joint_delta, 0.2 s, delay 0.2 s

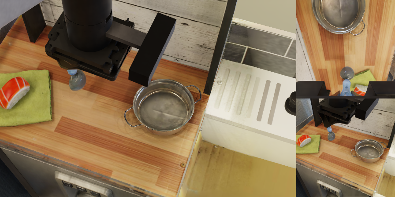R joints 0 98 72 -61 -5 94, 320 58 98, 6 9 -99, -100 7 -5, 20. Camera 15 -171 596, 48 16 -86, 32 -95 0

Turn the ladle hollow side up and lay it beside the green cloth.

R443500427593345602495
